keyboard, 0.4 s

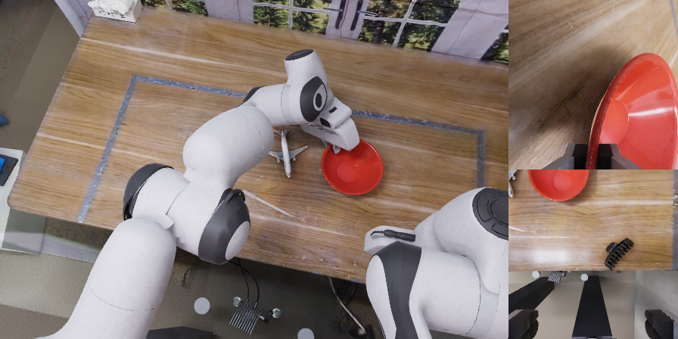R 291 726 100, 0 100 -5, 98 -1 -21, 78. L 214 973 432, 39 79 -48, 50 -62 -60, 5. Camera 1022, 0 94 35, 100 0 0

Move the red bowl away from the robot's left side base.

L> r45 x5
